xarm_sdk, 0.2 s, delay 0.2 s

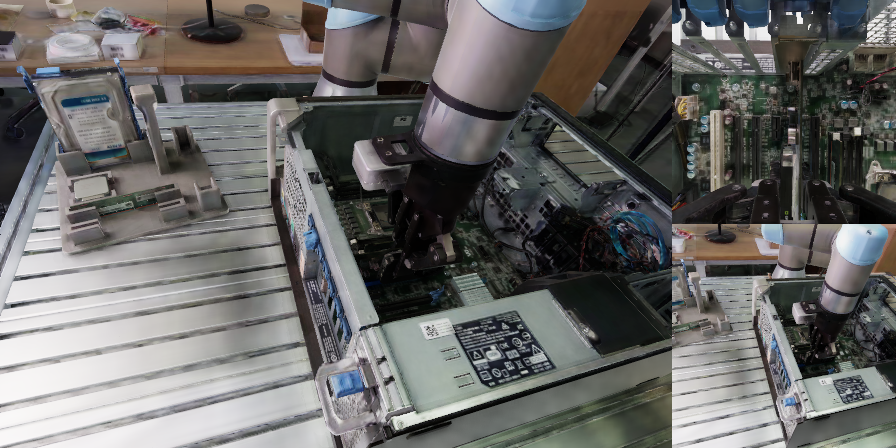R 459 -79 80, 0 -2 -100, -100 1 0, 16. Camera 685 -276 415, -64 28 -72, 28 95 13
arm.set_servo_cartesian([458.8, -79.0, 80.0, -180.0, -1.2, -90.4])
arm.set_gripper_position(160)

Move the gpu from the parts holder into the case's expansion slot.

arm.set_servo_cartesian([457.6, -77.6, 92.3, -180.4, -1.1, -90.2])
arm.set_gripper_position(678)
